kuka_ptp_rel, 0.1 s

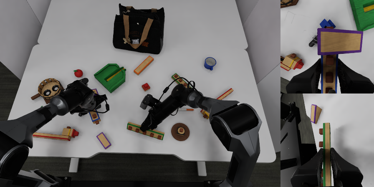R joints 23 117 -64 54 59 -74, 232 -18 64, -37 62 -69, 74 -24 -62, 16. L joints -28 92 -56 13 50 -62, 295 201 103, 17 9 -98, 45 -90 0, 31. Camera -3 -9 848, 44 1 -90, 3 -100 0

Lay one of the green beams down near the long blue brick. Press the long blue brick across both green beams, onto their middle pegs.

R: PTP_REL {A1 0.74, A2 1.11, A3 -0.49, A4 0.14, A5 0.04, A6 -0.22}
R: GRIP(0.0)
L: GRIP(0.0)
